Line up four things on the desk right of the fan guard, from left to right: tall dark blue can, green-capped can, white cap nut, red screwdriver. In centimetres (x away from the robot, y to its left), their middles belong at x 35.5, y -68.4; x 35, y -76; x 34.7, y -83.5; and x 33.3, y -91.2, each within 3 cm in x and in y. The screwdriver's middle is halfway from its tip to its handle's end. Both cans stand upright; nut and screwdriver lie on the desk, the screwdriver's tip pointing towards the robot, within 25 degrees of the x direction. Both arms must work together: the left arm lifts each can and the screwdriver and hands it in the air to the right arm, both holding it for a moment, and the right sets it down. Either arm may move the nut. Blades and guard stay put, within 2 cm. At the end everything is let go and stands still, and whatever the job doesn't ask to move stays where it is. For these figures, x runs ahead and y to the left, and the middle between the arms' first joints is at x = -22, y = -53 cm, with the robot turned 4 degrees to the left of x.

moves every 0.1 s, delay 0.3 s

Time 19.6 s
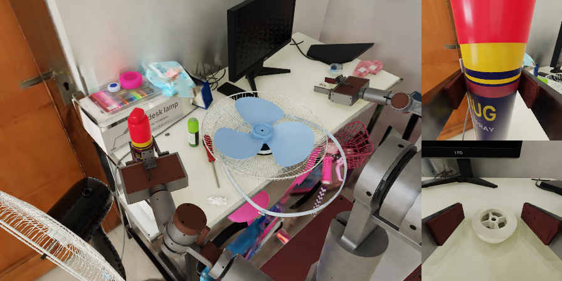C545 R615697530429524566568500573080e732673427 L456655406464496593593501536052e554672297

hold
R505492494 L500489502
R511485489 L500477503
R515478482 L501465510500503500490
R517473478 L502459517500505500490
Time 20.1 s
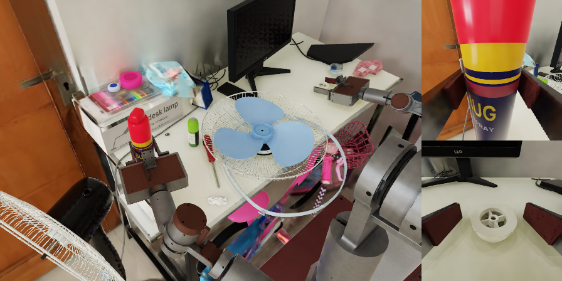C545 R616697530429524566568501573083e732672426 L455655406463497593593501537053e554672297

R507476475 L502459519500505501490
R495481474 L502463519500505501490
R491487479 L502472515500504501490e483496521
R492492486 L501479511500503501490e489497518
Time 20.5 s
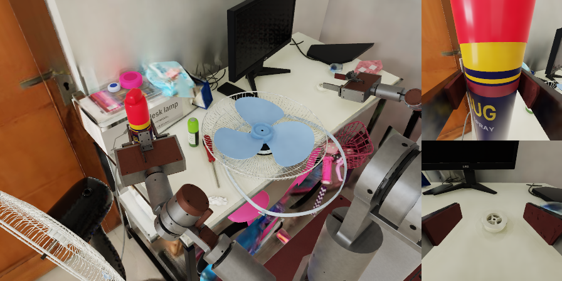C545 R621687523429524566569501573083e734670415 L456641411467497595595500533053e548672301

R495496493 L500489506
R498499498 L500496501
hold
hold
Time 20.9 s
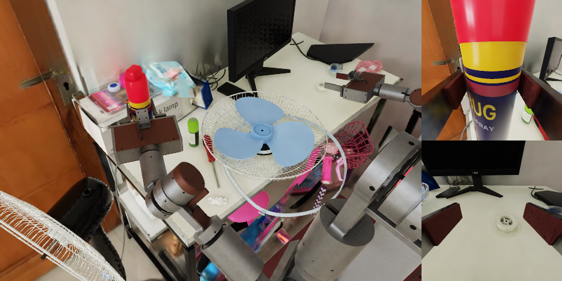C545 R618681515429524566568501573083e729669405 L457630417473497596596501527053e541670308

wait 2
R494494493 L513500502500506500490
R487489486501498500500 L526501504500512500490
R480484478501497501500 L539502509499517500490
R476480474501497501500 L549502513499520500490
R471478471500496501500 L554502519499520500490
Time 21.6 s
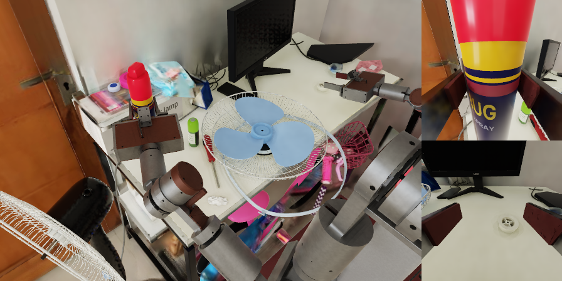C545 R616679512429524566568501573083e726668402 L462630418481496598598500519053e538669306

R469477470500495501500 L556501523500519500490e496499515
R468476469501496501500 L555500528500516500490e503501524
R467477469501496501500 L553498531500513500490
R467478469500495501500e481493487 L553498534500512500490
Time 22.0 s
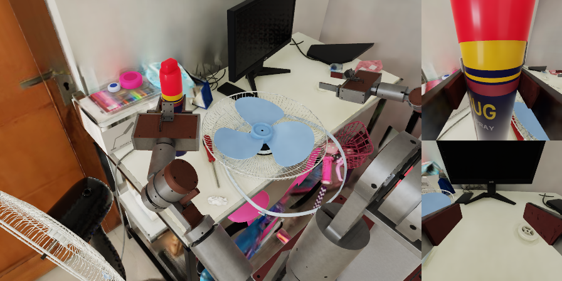C545 R607672502425522562564501577083e720666395 L481631425507498600600500494053e534668304

R466478470500495502500e483494490 L552498536501510500490
R466478470501496501500 L551498538501509500490e517501534
R465479470501496501500 L551498539501508499490e519500537
R464480470501496502500e482494493 L551497539501508499490
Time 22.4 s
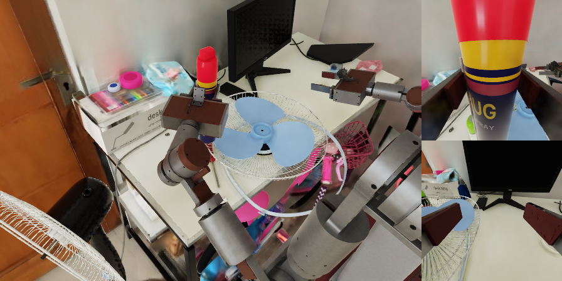C545 R592661487420521557558501581083e710662387 L506631441527498596596501473053e536668316

R464480471501496502500e483496497 L550497539500508500490
R469483476501496500500 L550497539500508500490
R473485479500496501500 L551497538501508500490
R479489484e491500503 L548497536501508500490
